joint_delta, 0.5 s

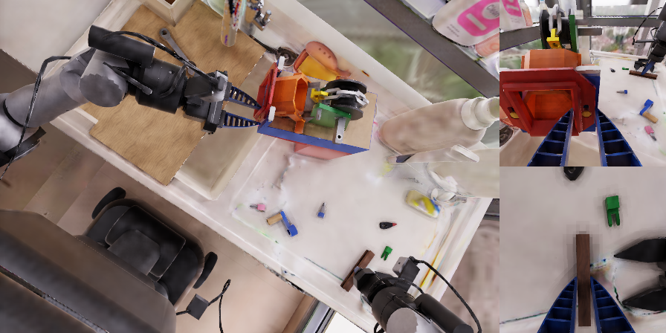R joints 11 -77 -12 -95 -76 72 -84, 298 -539 22, 22 -4 -97, -14 -99 1, 17. L joints -28 28 -20 -110 74 46 127, 430 -64 183, 38 -90 -21, -92 -39 1, 27. Camera 249 -71 743, 15 -8 -98, 56 -81 15

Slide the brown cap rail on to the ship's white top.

R500500500500500500500483 L516479501532556471588473
